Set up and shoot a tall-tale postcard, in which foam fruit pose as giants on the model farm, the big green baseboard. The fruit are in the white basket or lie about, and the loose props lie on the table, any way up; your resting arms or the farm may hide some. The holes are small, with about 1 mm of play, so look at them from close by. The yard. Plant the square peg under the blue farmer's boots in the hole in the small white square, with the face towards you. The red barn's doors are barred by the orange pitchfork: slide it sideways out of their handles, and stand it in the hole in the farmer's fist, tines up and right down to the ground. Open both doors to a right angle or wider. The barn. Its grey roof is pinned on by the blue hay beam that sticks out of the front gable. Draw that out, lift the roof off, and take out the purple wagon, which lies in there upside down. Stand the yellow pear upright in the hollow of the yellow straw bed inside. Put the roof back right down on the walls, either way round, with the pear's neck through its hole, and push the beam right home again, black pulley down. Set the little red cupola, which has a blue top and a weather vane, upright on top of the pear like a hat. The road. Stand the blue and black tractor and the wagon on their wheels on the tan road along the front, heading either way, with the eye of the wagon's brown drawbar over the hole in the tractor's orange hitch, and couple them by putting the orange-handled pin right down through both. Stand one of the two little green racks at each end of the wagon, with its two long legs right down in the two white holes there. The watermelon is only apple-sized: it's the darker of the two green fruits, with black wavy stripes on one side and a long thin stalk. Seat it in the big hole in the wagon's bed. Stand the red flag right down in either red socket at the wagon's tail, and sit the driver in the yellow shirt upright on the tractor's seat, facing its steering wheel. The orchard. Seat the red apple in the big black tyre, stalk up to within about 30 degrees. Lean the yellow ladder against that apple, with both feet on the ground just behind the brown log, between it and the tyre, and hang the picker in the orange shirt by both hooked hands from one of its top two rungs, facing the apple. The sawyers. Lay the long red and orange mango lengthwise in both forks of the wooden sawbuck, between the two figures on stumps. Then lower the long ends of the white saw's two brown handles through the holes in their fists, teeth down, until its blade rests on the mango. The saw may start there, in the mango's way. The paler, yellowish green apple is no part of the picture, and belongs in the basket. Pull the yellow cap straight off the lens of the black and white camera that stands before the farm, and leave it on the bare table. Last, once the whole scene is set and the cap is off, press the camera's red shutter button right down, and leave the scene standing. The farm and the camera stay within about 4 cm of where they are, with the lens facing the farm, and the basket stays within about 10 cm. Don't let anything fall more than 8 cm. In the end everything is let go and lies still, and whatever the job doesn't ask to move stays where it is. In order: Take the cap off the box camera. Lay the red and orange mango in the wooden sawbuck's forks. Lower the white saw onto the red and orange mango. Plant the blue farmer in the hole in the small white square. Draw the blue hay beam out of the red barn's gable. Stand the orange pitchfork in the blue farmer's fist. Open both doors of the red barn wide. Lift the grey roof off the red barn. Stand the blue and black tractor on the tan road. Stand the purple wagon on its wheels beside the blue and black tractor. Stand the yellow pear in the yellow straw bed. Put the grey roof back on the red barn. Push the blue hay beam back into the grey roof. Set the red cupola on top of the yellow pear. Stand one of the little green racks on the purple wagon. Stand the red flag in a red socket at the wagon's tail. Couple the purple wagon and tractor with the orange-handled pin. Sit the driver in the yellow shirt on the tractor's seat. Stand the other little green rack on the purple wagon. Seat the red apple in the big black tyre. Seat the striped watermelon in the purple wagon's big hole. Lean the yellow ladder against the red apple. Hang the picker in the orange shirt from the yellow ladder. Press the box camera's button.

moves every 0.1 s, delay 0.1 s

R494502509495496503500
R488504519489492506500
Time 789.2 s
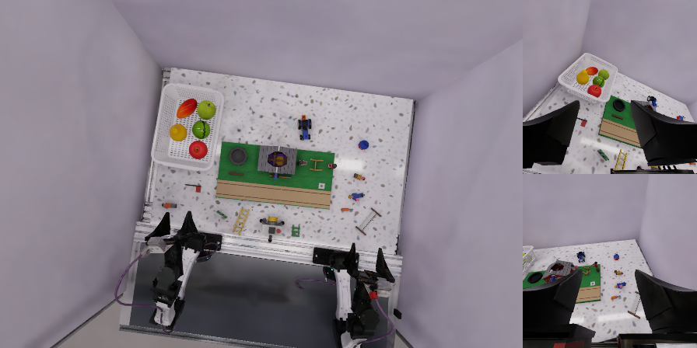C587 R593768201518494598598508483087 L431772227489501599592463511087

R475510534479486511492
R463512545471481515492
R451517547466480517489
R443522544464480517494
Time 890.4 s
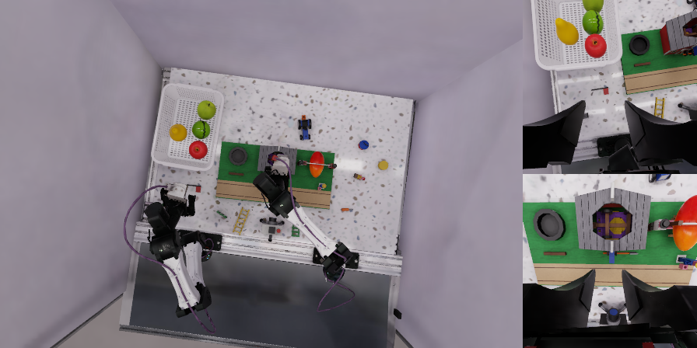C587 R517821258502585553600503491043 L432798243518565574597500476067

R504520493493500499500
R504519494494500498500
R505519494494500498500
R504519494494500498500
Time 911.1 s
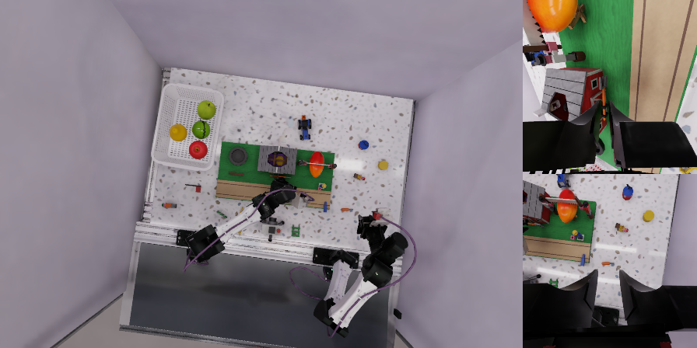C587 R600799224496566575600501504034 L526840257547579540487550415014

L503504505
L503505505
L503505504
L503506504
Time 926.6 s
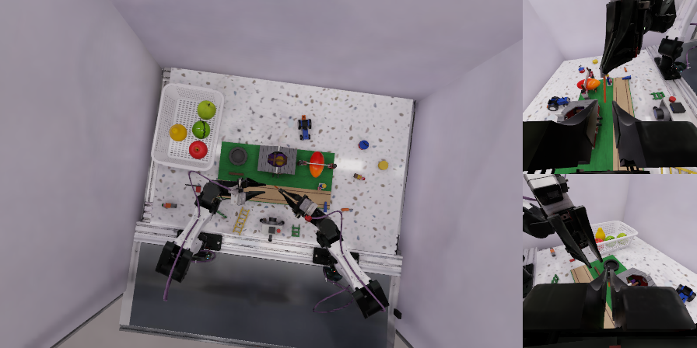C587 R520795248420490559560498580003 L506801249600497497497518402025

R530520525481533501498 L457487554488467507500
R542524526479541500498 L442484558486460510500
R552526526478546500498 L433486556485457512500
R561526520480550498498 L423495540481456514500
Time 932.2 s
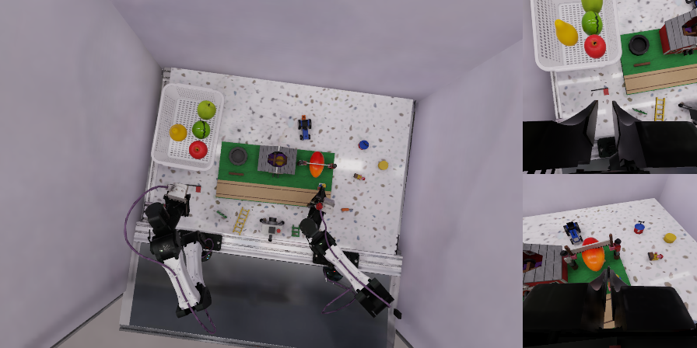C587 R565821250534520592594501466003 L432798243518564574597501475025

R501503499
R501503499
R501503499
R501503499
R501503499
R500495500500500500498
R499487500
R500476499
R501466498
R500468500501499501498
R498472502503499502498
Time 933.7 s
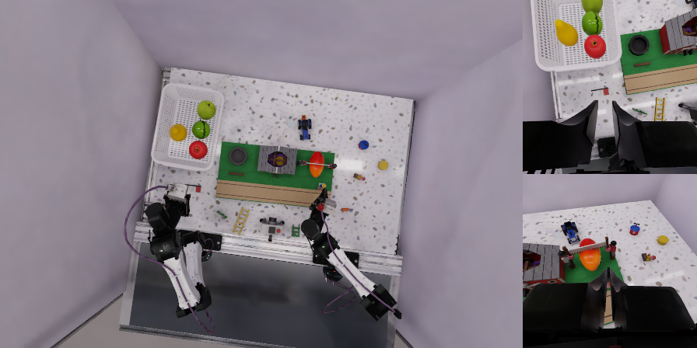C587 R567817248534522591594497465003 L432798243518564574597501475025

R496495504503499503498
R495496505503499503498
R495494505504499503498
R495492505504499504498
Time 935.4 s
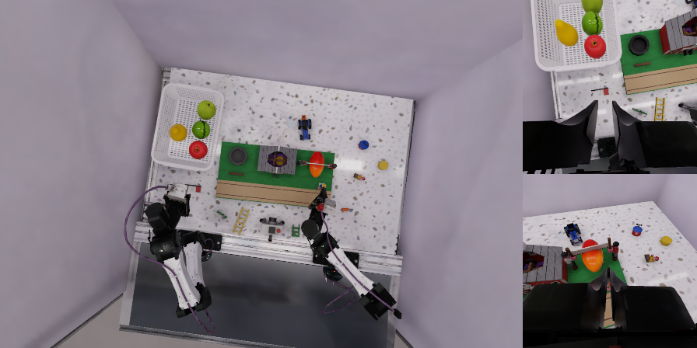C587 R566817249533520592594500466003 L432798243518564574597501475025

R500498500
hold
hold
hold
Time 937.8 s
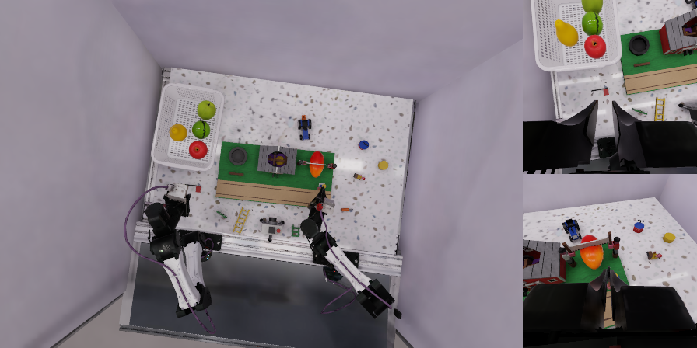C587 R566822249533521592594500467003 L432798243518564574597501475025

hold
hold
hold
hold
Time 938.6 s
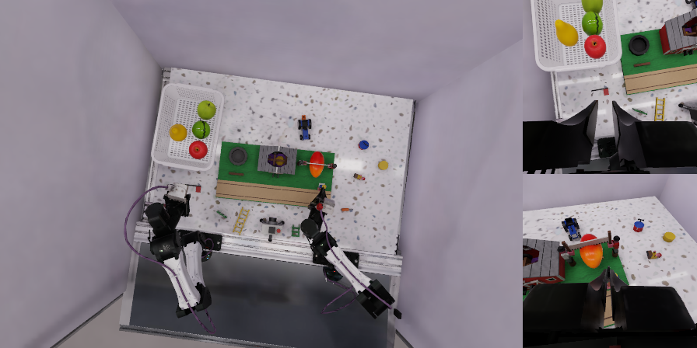C587 R566822248532522592594499467003 L432798243518564574597501475025

R500465502502501500498
R500468504503501500498
R501477503503501499498
R502491502
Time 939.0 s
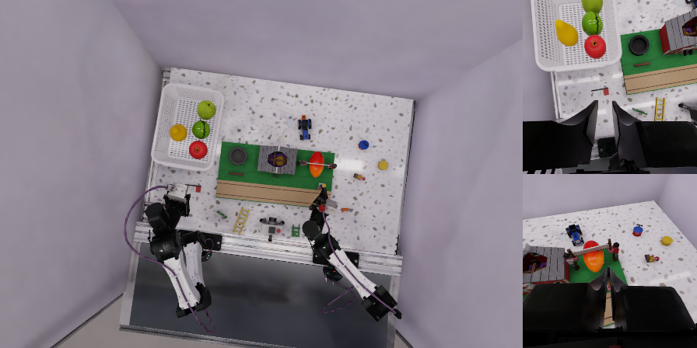C587 R566815248532521592594502467003 L432798243518564574597501475025

R501497502500501497498
R501500502
R501502502
R501504502
R501506502
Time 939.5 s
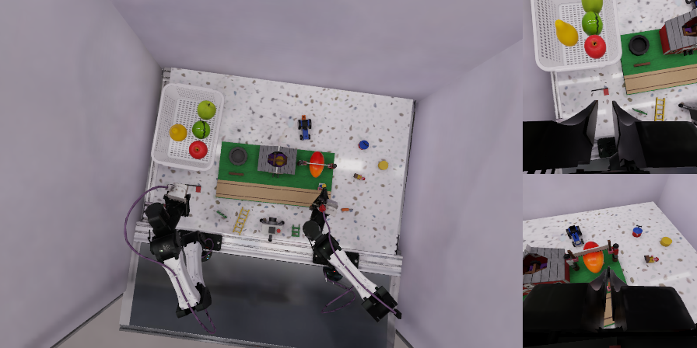C587 R566815248532521592594502467003 L432798243518564574597501475025

R500504502
R500501503
R500499503
R500498502
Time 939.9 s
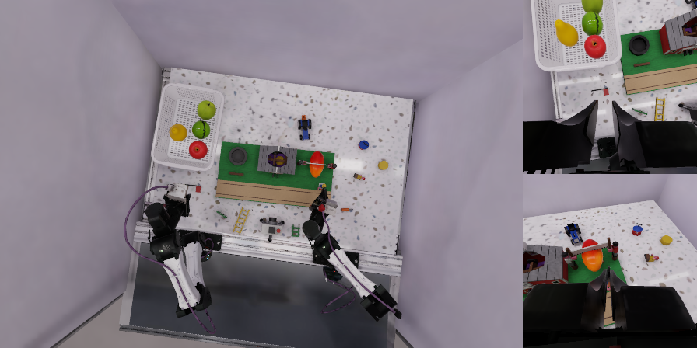C587 R567817248532521592594501467003 L432798243518564574597501475025

R500499502
R500499502
hold
R501499501
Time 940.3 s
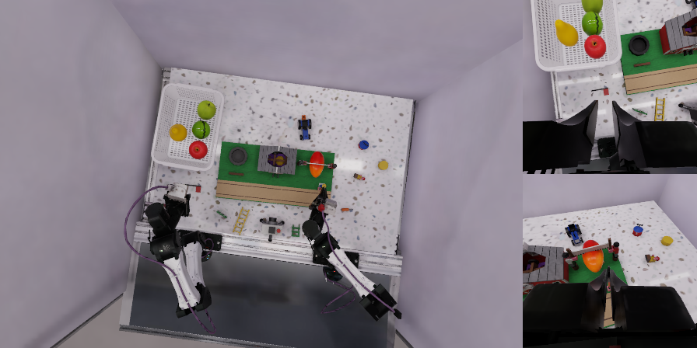C587 R566817249532521592594501467003 L432798243518564574597501475025

R502498500
R502499500
hold
hold
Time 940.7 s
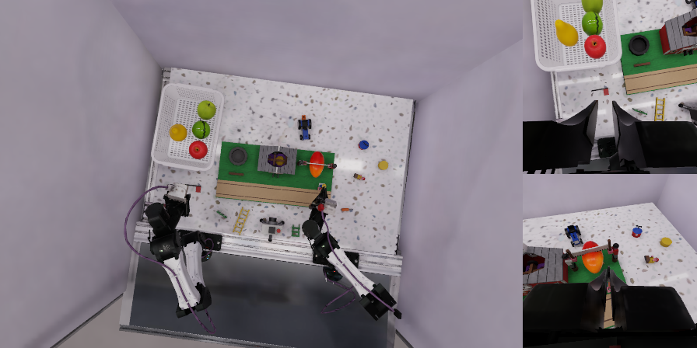C587 R566816249533520592594500466003 L432798243518564574597501475025

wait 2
R500505499
R501508499
R501510499
R500507500
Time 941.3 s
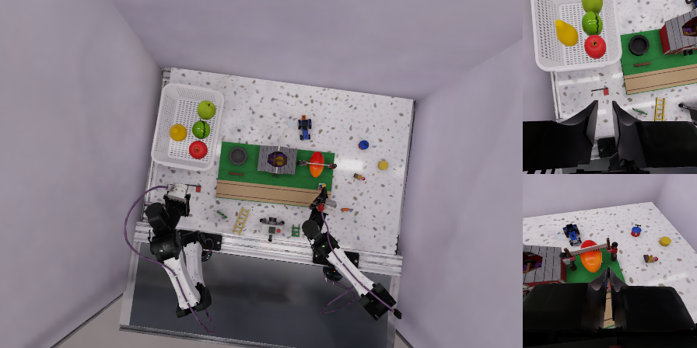C587 R567818249533520592594499466003 L432798243518564574597501475025

R499505501500500502498
R499504501
R499505501
R498506501
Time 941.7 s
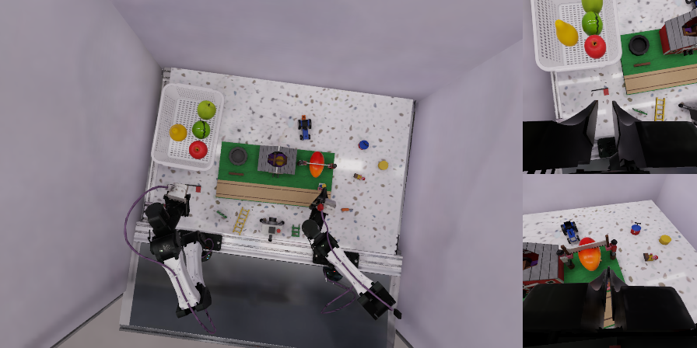C587 R567820248534520592594498466003 L432798243518564574597501475025

R498505501
R498504501
R498504500
R498504500
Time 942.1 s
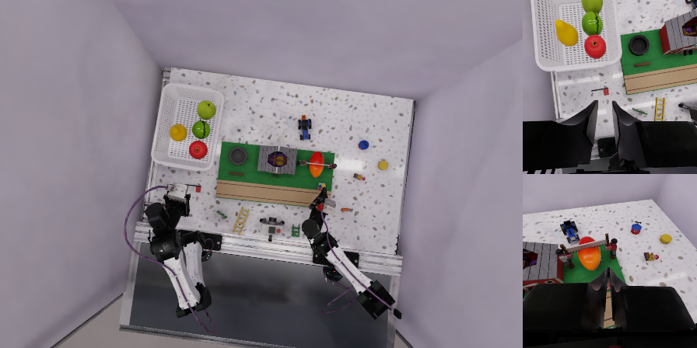C587 R567821249534520592594499466003 L432798243518564574597501475025

R498504500
R498504500
R499504500
R499504500
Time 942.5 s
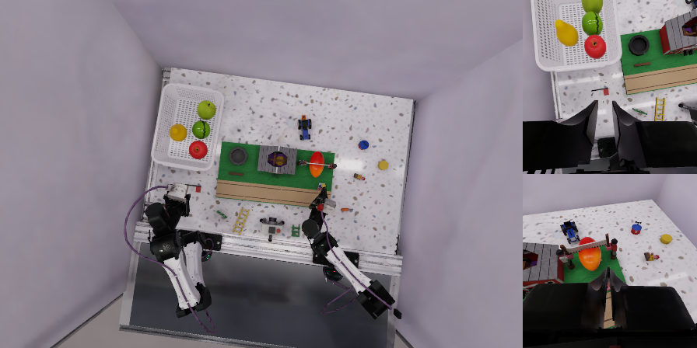C587 R567821249534520592594499465003 L432798243518564574597501475025

R499504500
R499504500
R499504499
R499504499
R499504499
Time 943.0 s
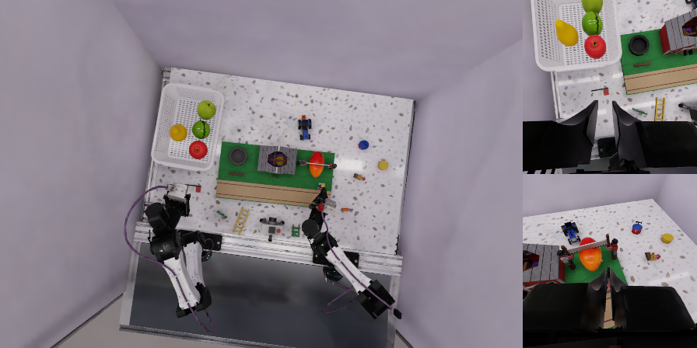C587 R567821249534520592594501465003 L432798243518564574597501475025

R499503499
R500503499
R500503499
R500495499499500499498
R500488499500500500498
R500477499
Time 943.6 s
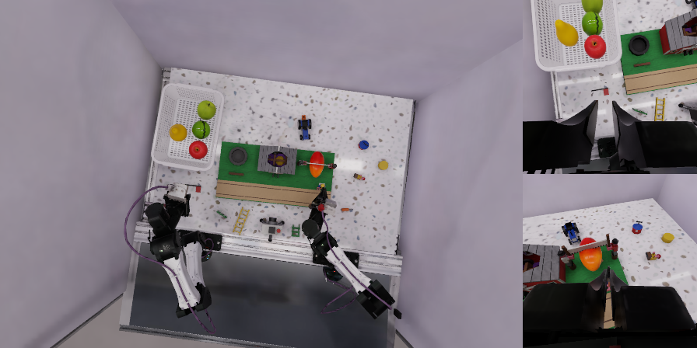C587 R567821249534520592594502465003 L432798243518564574597501475025

R499466499499499499498
R497468501
R496471502
R496482502503500502498
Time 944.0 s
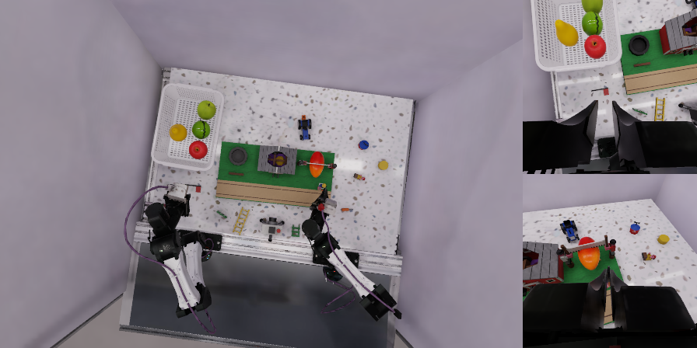C587 R568818248534523591594497466003 L432798243518564574597501475025

R497488503503500502498
R497489504504501504498
R496488504505501504498
R496490504505501504498
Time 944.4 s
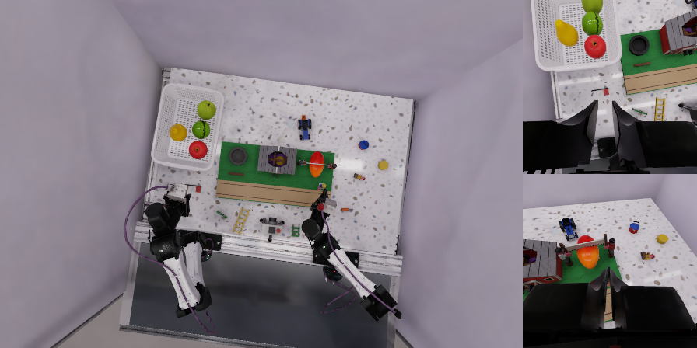C587 R568819247534524591594496466003 L432798243518564574597501475025

R496491504505501504498
R498490504505501504498
R497489504506501504498
R497487504506501504498
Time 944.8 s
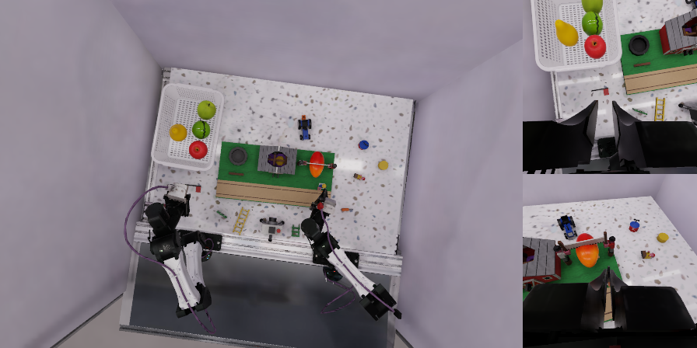C587 R568820247534525591594495466003 L432798243518564574597501475025

R496486505507501504498
R497485505506501504498
R497485505506501504498
R498486504505501504498
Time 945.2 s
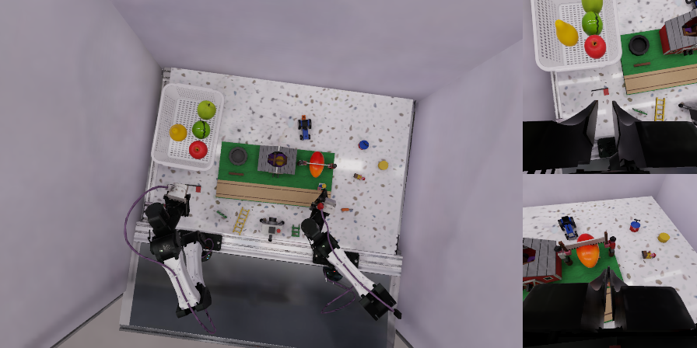C587 R567820247534524591594496466003 L432798243518564574597501475025

R498487503505501503498
R499489502504501502498
R500490502503501502498
R501492501
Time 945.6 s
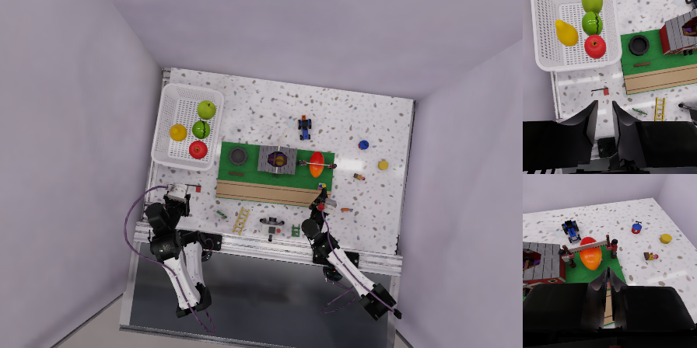C587 R567818248533522592594499466003 L432798243518564574597501475025

R501494500
R500496500
hold
hold
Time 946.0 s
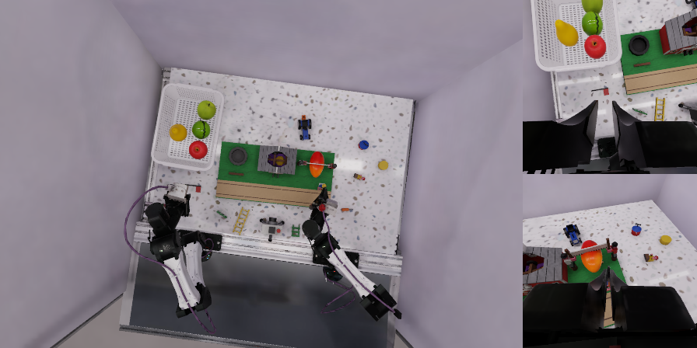C587 R567817248534521592594501465003 L432798243518564574597501475025

hold
hold
hold
R499506500
R498509501499499498498
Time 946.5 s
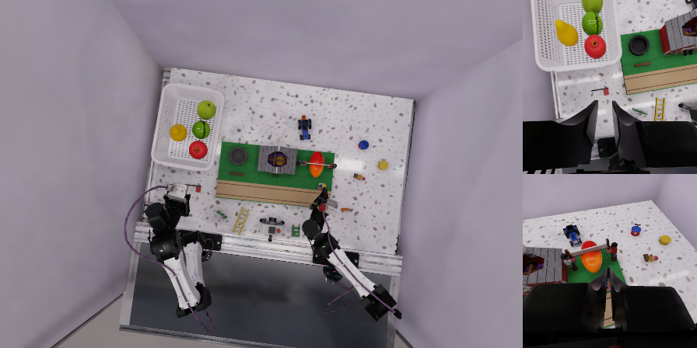C587 R567816248534521592594501465003 L432798243518564574597501475025

R497511501
R497511501
R498512500
R499513499
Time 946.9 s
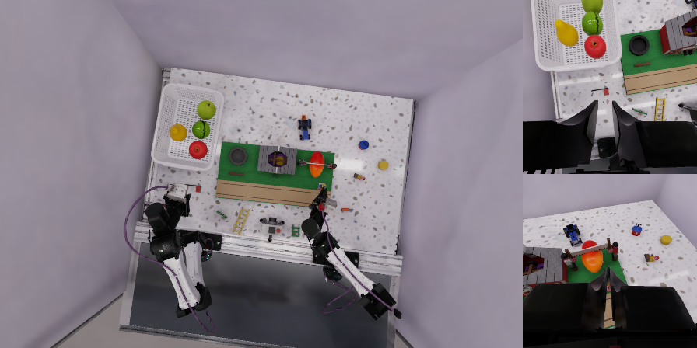C587 R566817249534521592594501465003 L432798243518564574597501475025

R499515498
R500517498498499497498
R500518497498499497498
R500517497498499497498
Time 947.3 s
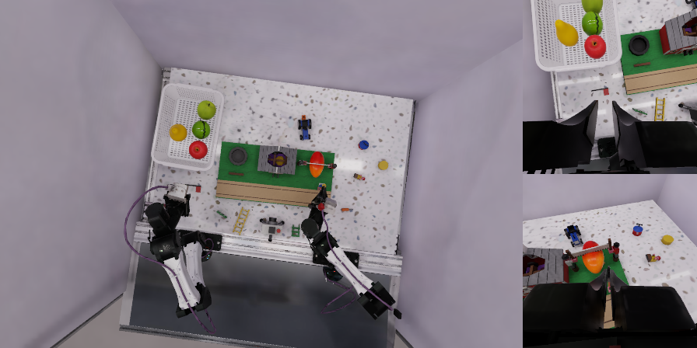C587 R566818250534520592594502465003 L432798243518564574597501475025

R501515497498499497498
R501513497498499497498
R501513496498499497498
R501513496498499497498
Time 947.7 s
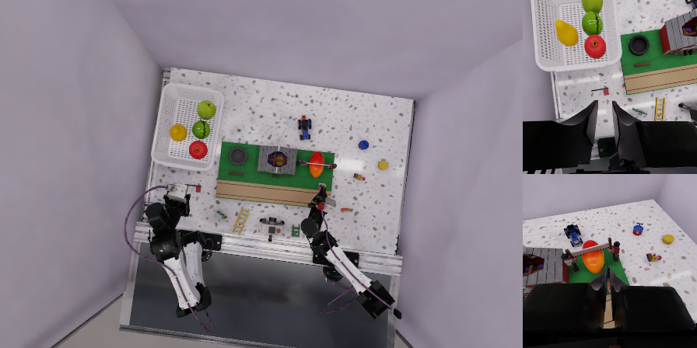C587 R566818250534520592594502465003 L432798243518564574597501475025

R501513496498499497498
R501511497498499497498
R500506498
hold
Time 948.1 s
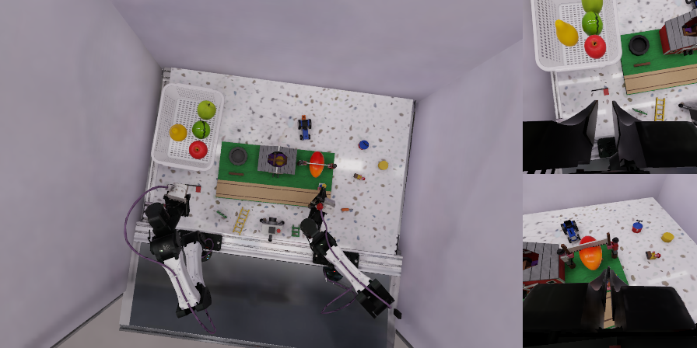C587 R566822249534521592594500465003 L432798243518564574597501475025

hold
hold
hold
R500506500499499500498
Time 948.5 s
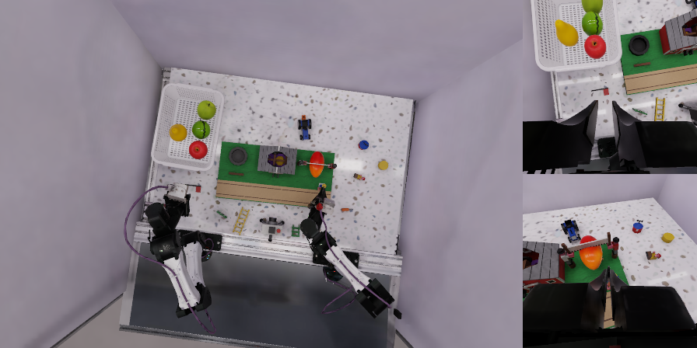C587 R566822249534521592594499466003 L432798243518564574597501475025

R500512500
R500516500499498500498
R500516500
R500513501
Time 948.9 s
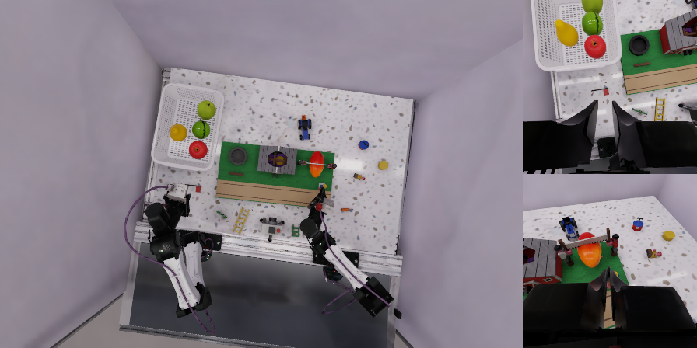C587 R567825248534521592594499466003 L432798243518564574597501475025

R500511501500497500498
R499511501
R499510501
R499507502
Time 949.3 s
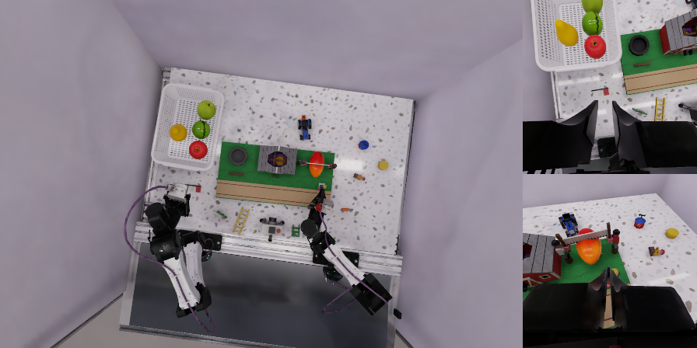C587 R567828248532520592594499467003 L432798243518564574597501475025

R499507502
R499506502
R499506501
R499504501
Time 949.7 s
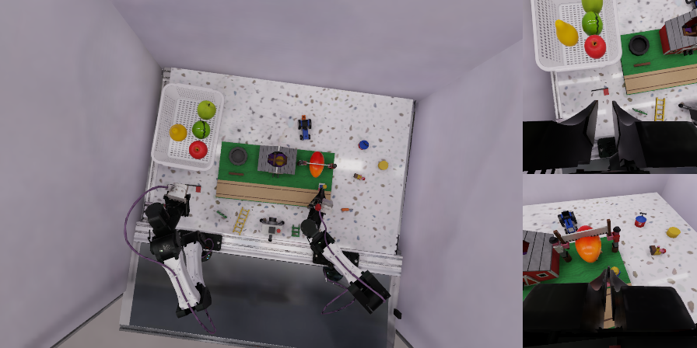C587 R567830248532520593595499467003 L432798243518564574597501475025

R499502501
R499502502
R499502502
R499502502
R498502501
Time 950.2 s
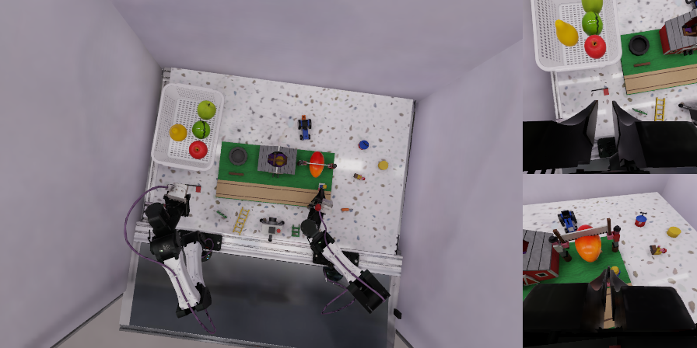C587 R566830248532520593595499468003 L432798243518564574597501475025

R498501501
R499501501
hold
hold
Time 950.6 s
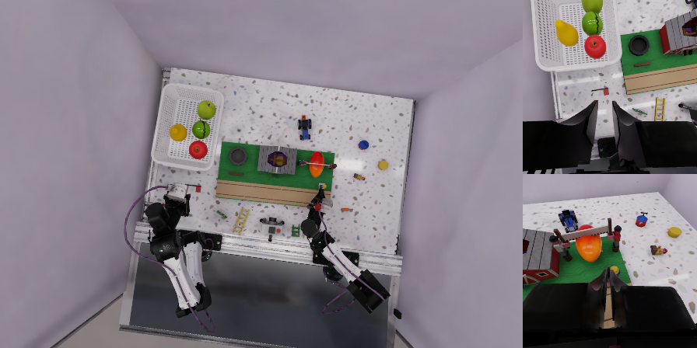C587 R566831248531520593595499468003 L432798243518564574597501475025

hold
hold
R500501500499500500523
R500501500499500500523
R500501500499500500520
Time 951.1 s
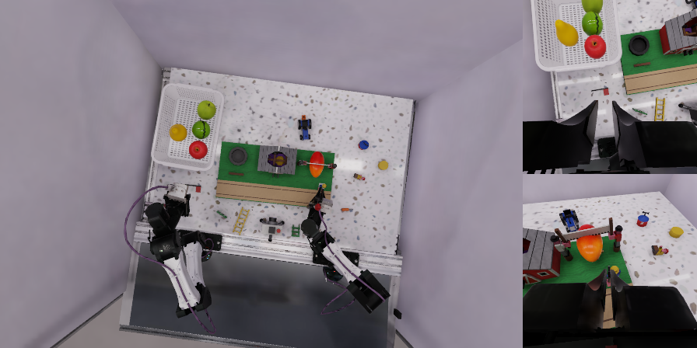C587 R566831249530521593595499470015 L432798243518564574597501475025

hold
R501497500
R501497500
R501496500
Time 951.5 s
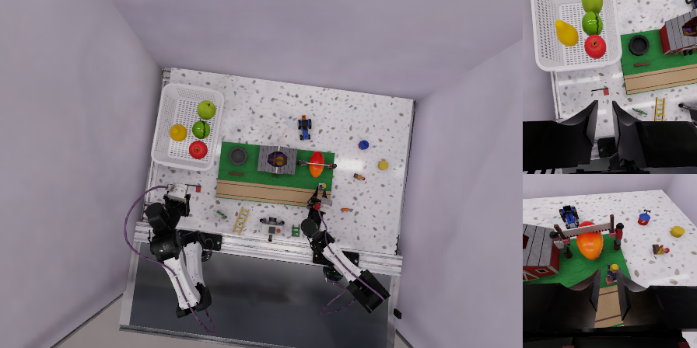C587 R566832248529522593596497471025 L432798243518564574597501475025

R498489497503502501500
R495481493504502501500
R494478488504502501500
R494479485503502501500
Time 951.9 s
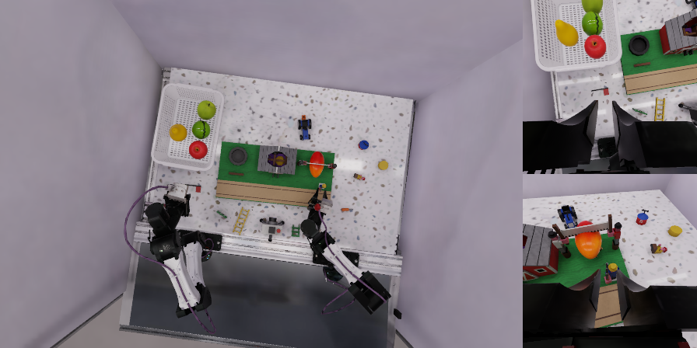C587 R566830247530522593595498470025 L432798243518564574597501475025

R496484485
R500491488500503499500
R501494489499503498500
R501494490500503498500
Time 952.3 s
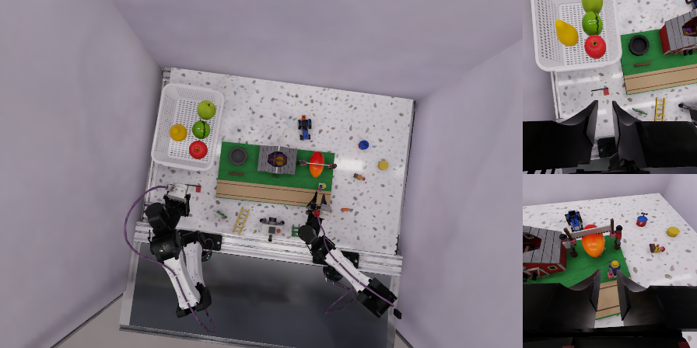C587 R564826243530521593595499470025 L432798243518564574597501475025

R499492490
R499491491
R499490492
R499490493
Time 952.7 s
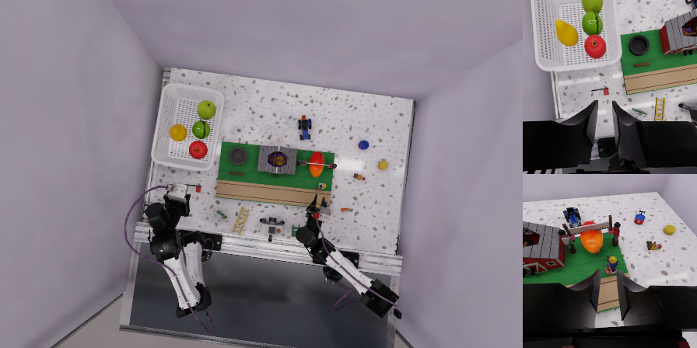C587 R564826240530521593595498470025 L432798243518564574597501475025

R499491495
R500492497
R501493498
R500492499
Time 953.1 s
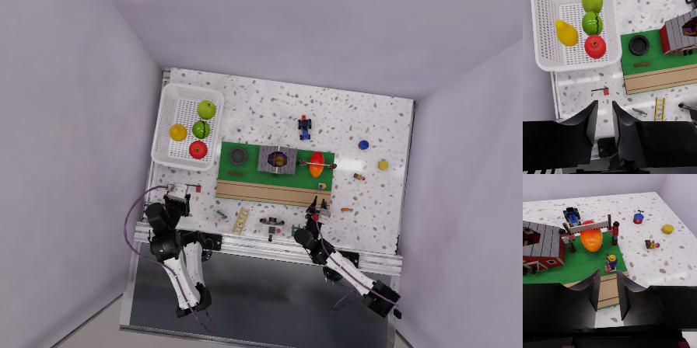C587 R564826239531522593595497469025 L432798243518564574597501475025

R499492500
R498492500
R498493500
R500495500
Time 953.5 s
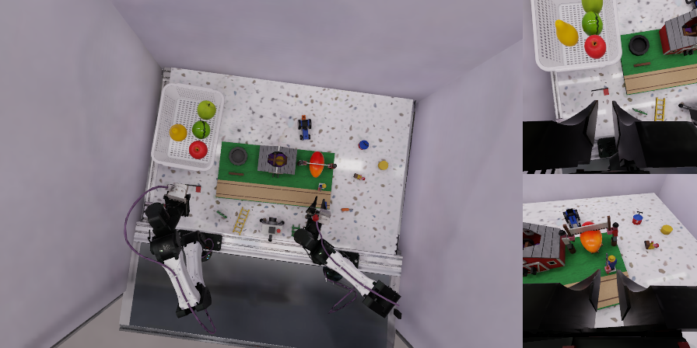C587 R563824239531521593595498468025 L432798243518564574597501475025

hold
hold
hold
hold
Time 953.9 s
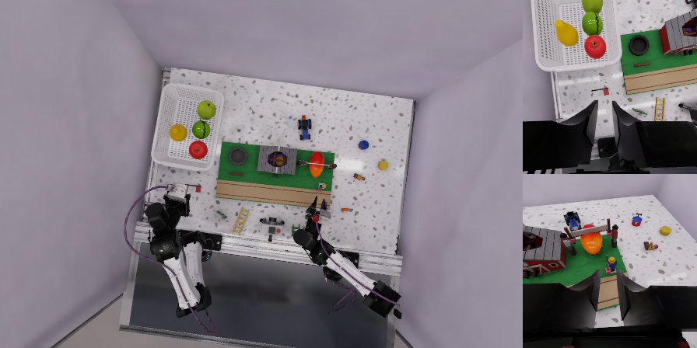C587 R563823239532520593595498468025 L432798243518564574597501475025

hold
R489500506496497500493
R477499512494495501493
R456502523487490502484
R441510530481486503488
R431522532475484505485
